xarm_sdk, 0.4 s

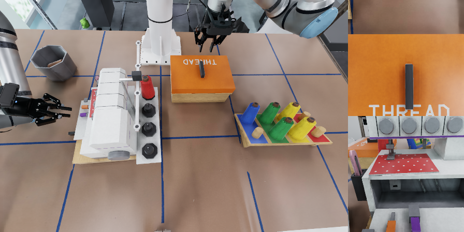R 509 -396 142, -3 89 -46, 100 3 -1, 28. L 263 204 246, 0 0 -100, -1 -100 0, 45. Camera 801 6 705, -41 7 -91, 6 100 5
right.set_servo_cartesian([509.2, -396.3, 141.9, -178.9, -62.7, 90.9])
right.set_gripper_position(275)
left.set_servo_cartesian([263.2, 204.3, 245.7, 179.9, -0.2, -0.8])
left.set_gripper_position(436)

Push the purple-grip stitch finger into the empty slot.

right.set_servo_cartesian([511.0, -395.0, 142.7, -179.0, -62.8, 91.0])
right.set_gripper_position(273)
left.set_servo_cartesian([263.2, 204.4, 245.5, 179.9, -0.2, -0.9])
left.set_gripper_position(438)
